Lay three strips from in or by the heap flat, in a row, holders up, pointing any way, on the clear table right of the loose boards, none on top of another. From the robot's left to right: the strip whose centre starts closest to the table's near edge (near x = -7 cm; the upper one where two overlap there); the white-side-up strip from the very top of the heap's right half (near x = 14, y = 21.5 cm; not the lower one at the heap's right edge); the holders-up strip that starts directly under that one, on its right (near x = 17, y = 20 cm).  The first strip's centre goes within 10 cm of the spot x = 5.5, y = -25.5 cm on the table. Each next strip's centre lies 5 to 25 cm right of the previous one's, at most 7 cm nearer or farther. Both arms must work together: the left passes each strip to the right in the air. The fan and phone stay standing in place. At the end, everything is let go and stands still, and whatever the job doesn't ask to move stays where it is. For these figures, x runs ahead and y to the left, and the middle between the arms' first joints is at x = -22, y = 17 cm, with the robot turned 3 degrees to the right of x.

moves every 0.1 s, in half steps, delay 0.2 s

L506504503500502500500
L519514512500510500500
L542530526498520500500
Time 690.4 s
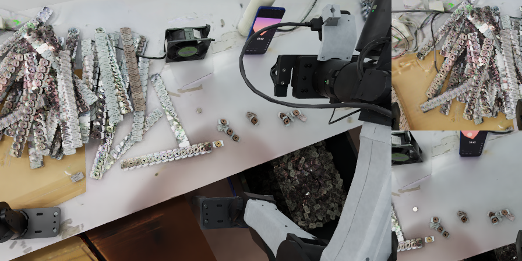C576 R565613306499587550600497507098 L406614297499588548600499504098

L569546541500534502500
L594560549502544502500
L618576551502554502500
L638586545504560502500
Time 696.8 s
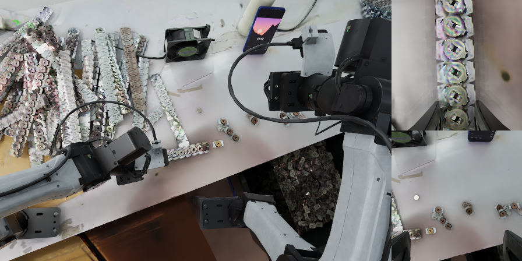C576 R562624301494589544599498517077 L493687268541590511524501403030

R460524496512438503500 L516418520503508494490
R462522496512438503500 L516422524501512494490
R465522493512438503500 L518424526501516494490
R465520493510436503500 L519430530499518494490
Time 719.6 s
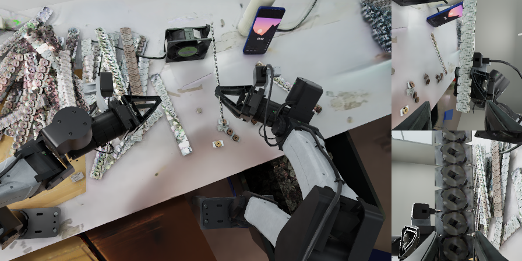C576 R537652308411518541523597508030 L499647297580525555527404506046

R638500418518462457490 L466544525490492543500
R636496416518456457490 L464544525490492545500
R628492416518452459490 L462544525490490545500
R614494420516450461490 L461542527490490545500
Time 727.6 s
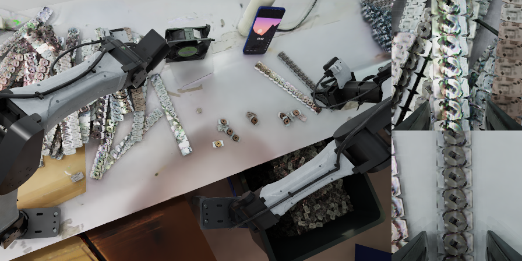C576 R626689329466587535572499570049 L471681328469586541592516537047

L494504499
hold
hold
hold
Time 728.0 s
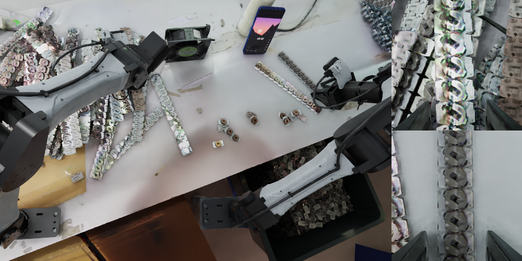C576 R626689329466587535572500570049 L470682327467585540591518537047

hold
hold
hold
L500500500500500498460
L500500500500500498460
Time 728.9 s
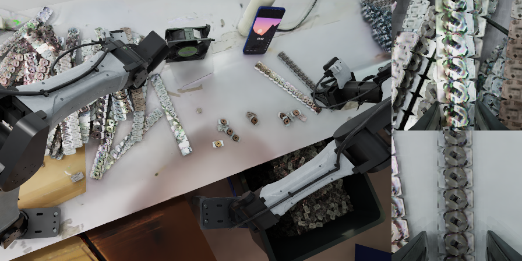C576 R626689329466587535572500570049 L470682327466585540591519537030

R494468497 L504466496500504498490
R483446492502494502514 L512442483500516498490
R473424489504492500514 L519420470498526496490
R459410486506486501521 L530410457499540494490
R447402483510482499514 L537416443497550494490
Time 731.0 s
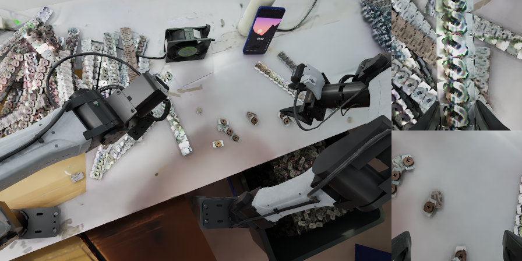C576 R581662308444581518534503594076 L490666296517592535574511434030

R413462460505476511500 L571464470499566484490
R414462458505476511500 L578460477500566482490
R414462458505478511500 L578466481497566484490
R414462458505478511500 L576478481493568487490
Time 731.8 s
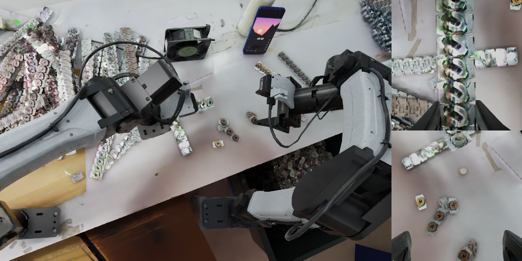C576 R557654298437578506510501600076 L507661294537592514527504404030

R438484470503488510500 L547482492493550489490
R454498482501496508500 L528488482493534491490
R463510491501502506500 L514490475493522491490
R466516495 L514486479495514491490
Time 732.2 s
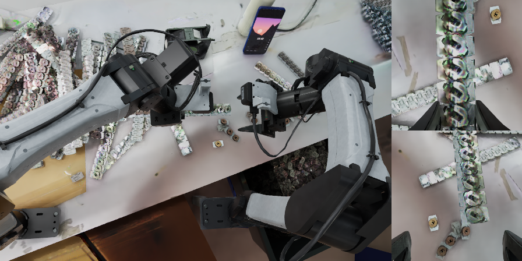C576 R547653294434575500500500600076 L513660296540591504505502400030

R472514501504504502500 L515486485495510489490
R480506504506504503500 L517486488495508489490
R482504504506504503500 L517486488495508489490
R482504504506504503500 L515486491497506492490
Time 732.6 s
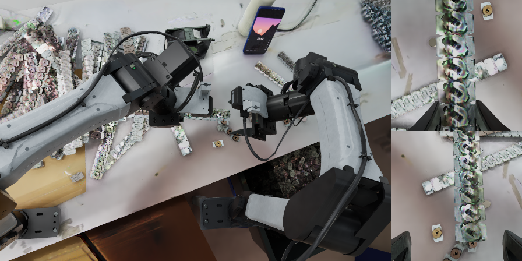C576 R544656293434575498500502600076 L513660295541591501502501400030

R480506502506502503500 L511488495499504494490
R480506502506502503500 L508492497
R480504502506502503500 L504498498
R484498501506504505500
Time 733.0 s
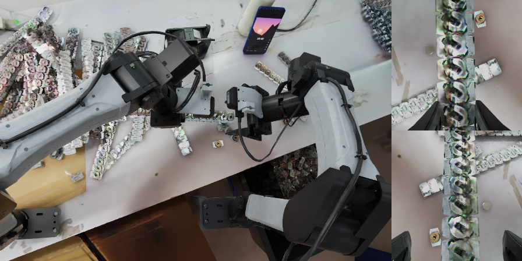C576 R542658293434575499500502600076 L515659294544590499499499400030

R488494501506504505500
R492492501506504505500
R492492501506502505500
R492492499506502505500
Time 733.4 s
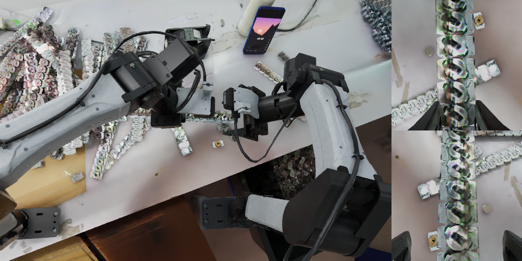C576 R541659293434575499501502600076 L515659294544590499499499400030

R492492499506502503500
R494492499
R496494500
hold
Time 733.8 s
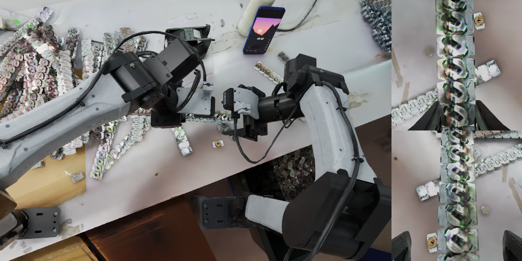C576 R540659293434575501501500600076 L515658294544590499499499400030

hold
hold
hold
hold
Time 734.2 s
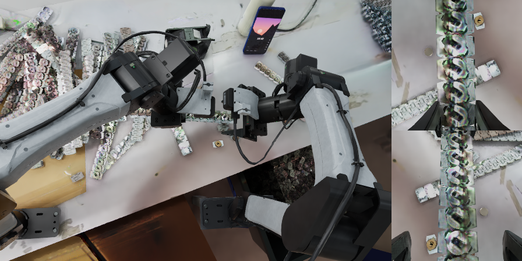C576 R540658293433574502502499600076 L515658294544590499499499400030

R498500500498500502469
R494500499498500504469
R494500499498500502460
R496502500498500502460
R498502500498502502466
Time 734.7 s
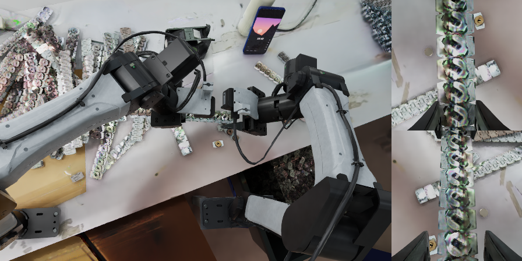C576 R539658293433574502502499600034 L515658294544590499499499400030

R498502498498502502471
R498502498498502502471
R500502498498500502471
L500498502500500500518
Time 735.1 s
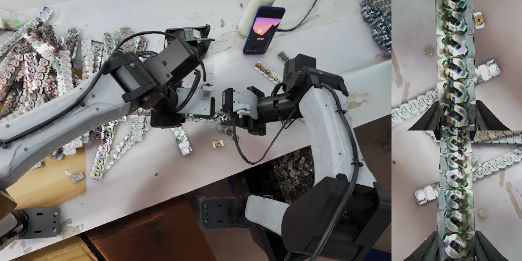C576 R539658293432574502502498600030 L515659294544590499499499400030

L500498502500500500518
L500498500500500500515
hold
L498504498
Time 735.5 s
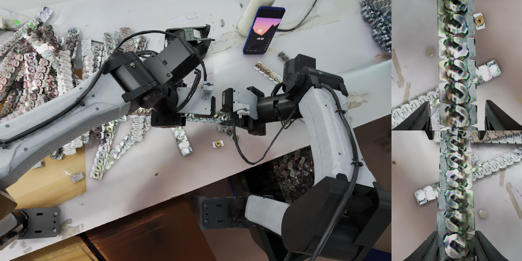C576 R539658293432574502502498600030 L515658294544590499499500400047

L498504498
R516502499498502500490 L488490497
R534502499 L478476498
R560504502500508498490 L458458494
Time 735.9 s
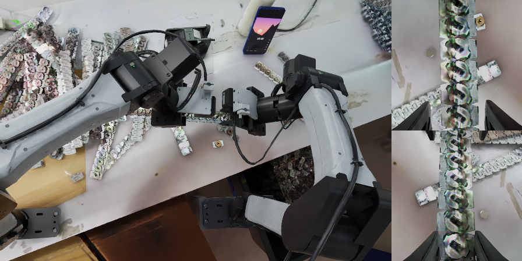C576 R539658293432573502502499600030 L515658294544590499499500400047

R578502503502512498490 L438438494
R586502504504514496490 L423426491
R590504502505514494490 L415418484503502494500
R588508500505516492490 L412430474500504496500
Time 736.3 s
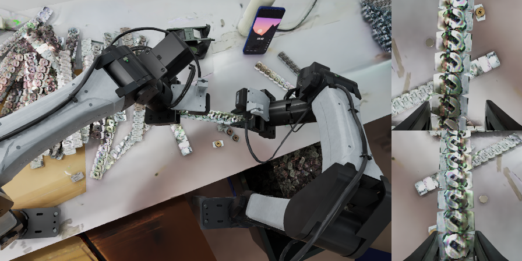C576 R550659294431572507513502599030 L509654296542591499501499400047

R590510500503516490490 L409450465498506498500
R590510502503518490490 L417468464496508500500
R592512505501520490490 L425476465494508499500
R592514505499520490490 L444478471494508499500
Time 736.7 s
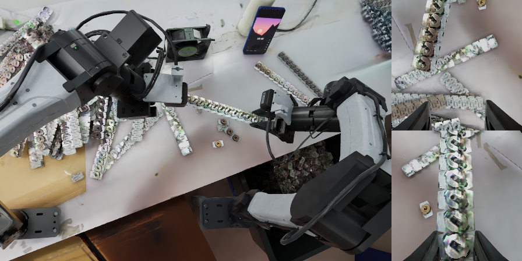C576 R563661295432571518527501596030 L496645295544590502502502400047

R592514505499522490490 L457482470494508497500
R594516507499522490490 L473486471496508498500
R596516509501522490490 L482488472496506498500
R599518513501522488490 L488488475496506498500
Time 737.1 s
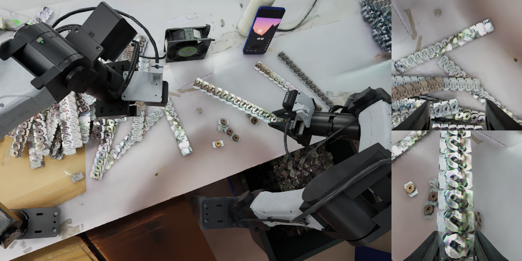C576 R575662295435571527540502592030 L490643294543590501501501400047

R599518515499524488490 L490490477496504496500
R599518517499524488490 L492488479496504496500
R599518517499524490490 L492488479496504496500
R599518519497524492490 L494488483
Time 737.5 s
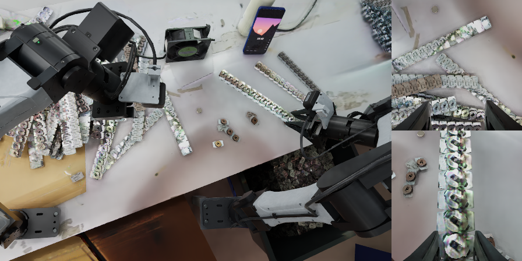C576 R591665298441572537554501584030 L489643293543590500500500400047

R598518521497524492490 L495494487
R598518523497524492490 L497500494
R596518525499522492490 L498504498
R598518527499522492490
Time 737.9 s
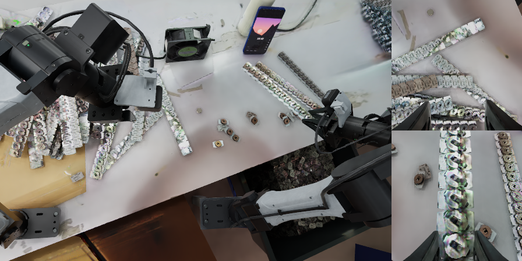C576 R604668301447573543564501577030 L488641291544590499499499400047

R596518529499522494490
R596516531499520494490
R593516533501520494490
R593518535500518496490
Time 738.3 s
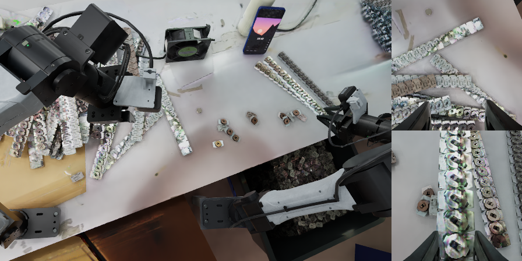C576 R618671305453574547572501570030 L488642291544590499499499400047

R589520536500518496490
R587522540500518498490
R581524540500518498490
R578528543500516500490
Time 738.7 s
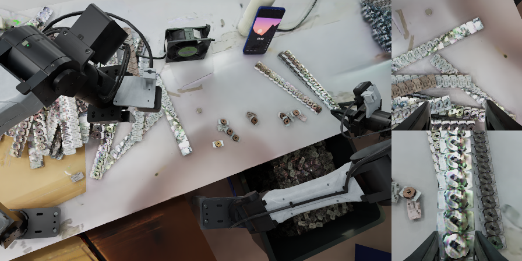C576 R631674311458575551577500564030 L488642291544590499499499400047

R574532545500516500490
R551522531498512500490
R533524531498510502490
R527524533498508500490
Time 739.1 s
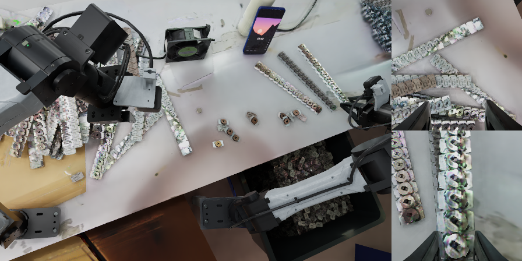C576 R643680317462575554581499559030 L488642291544590499499499400047

R531526537500506498490
R519524530
R511522529
R505518529
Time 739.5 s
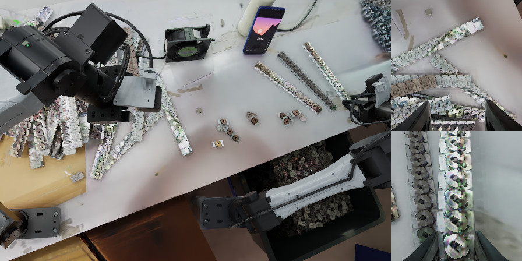C576 R646683321463575554583501556030 L488642291544590499499499400047

R507518529
R509518529503502494490
R510518527503502494490
R510520525503502494490
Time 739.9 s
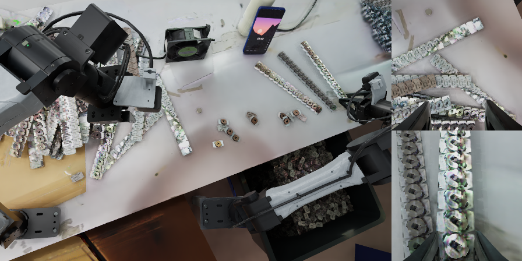C576 R645686323462575554583502556030 L488642291544590499499499400047

R510522525
R508524525
R506520521
R508514517
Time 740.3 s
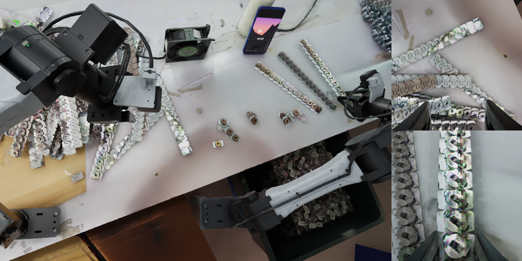C576 R645687325463575554583502555030 L488642291544590499499499400047

R511508513505500494490
R511506513
R509506511
R509506511
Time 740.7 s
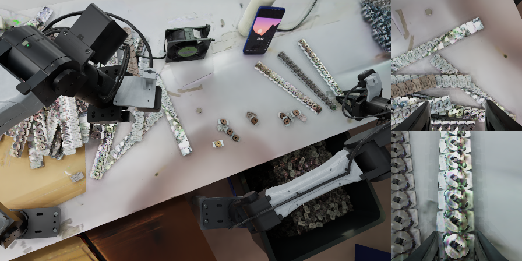C576 R645688326463575554584502555030 L488642291544590499499499400047

R507508509
R503506506
R501504506
hold
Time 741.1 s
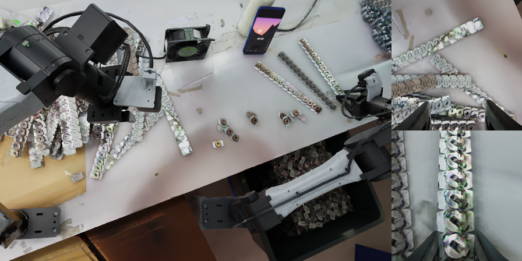C576 R646689326464575555584500555030 L488642291544590499499499400047

hold
hold
hold
hold
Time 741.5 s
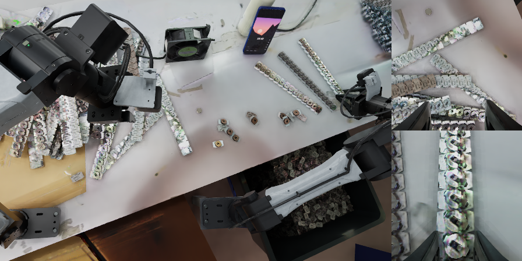C576 R646689327464575555583499555030 L488642291544590499499499400047

R502498498500502500520
R502498498500502500520
R500498498500500500518
hold
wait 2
